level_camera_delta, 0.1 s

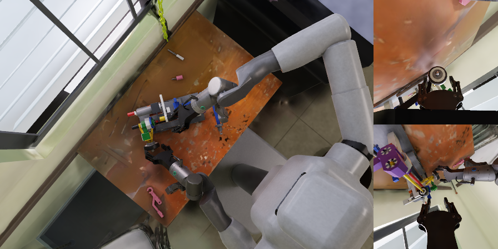R -33 1118 76, -59 72 -36, 11 -37 -92, 45. L -113 1266 -18, -60 64 48, -80 -51 -32, 72. Camera 1330, 1 100 7, 100 -1 0

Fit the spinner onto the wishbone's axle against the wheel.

R518495513502500497499 L508495492499503497501
